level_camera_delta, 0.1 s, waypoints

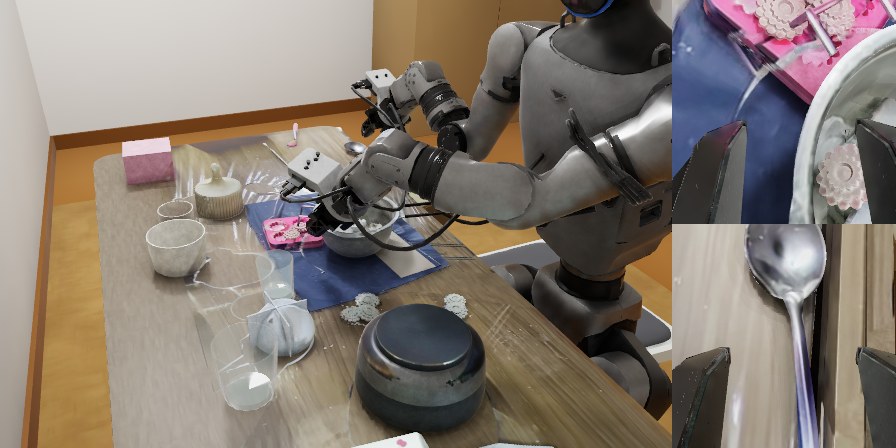R 76 431 1131, -32 68 66, 90 -1 44, 40. L -24 434 766, -39 70 60, 62 -28 73, 35. Camera 505, 0 50 87, 100 0 0

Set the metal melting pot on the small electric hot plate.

R500500500499501501501 L505524507499500501499
